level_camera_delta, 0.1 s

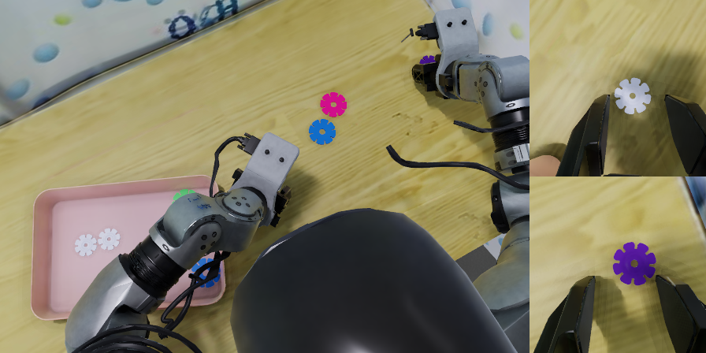R 262 699 374, -7 84 54, 99 0 13, 41. L 10 686 186, 28 82 49, 86 0 -50, 41. Camera 713, 0 96 28, 100 0 0

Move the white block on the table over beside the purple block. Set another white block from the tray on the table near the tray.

R485490494503493501499 L489491496499500500501
